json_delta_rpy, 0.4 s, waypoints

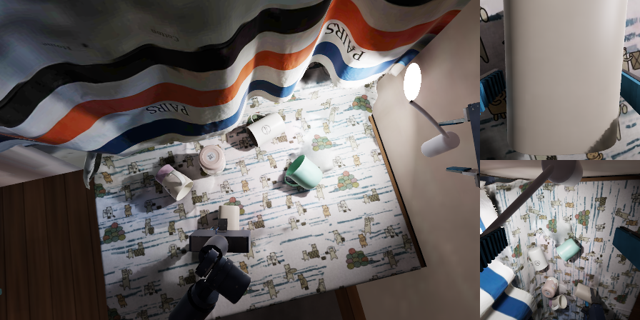R 380 -393 416, 29 0 -96, -96 1 -29, 91. L 325 110 37, 22 -16 -96, -23 -97 11, 92. Camera 298 76 1028, 24 -5 -97, -22 -98 0

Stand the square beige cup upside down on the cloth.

{"right": {"position": {"x": -2.0, "y": -0.5, "z": -1.6}}, "left": {"position": {"x": 28.4, "y": -7.4, "z": 4.0}, "rotation": {"roll": 10.9, "pitch": 22.3, "yaw": 0.5}}}
